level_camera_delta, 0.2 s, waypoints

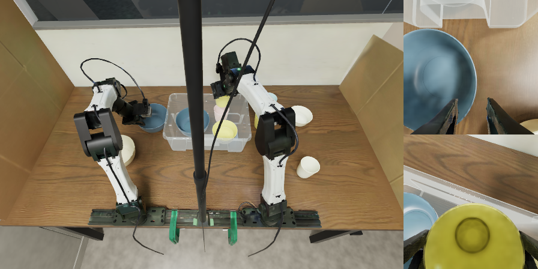R 81 668 691, -18 82 54, 95 0 32, 77. L -286 745 587, 42 90 15, 3 16 -99, 29. Camera 882, -2 83 56, 100 2 0

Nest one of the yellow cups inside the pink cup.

R503571499497502500459 L499500500500500500501
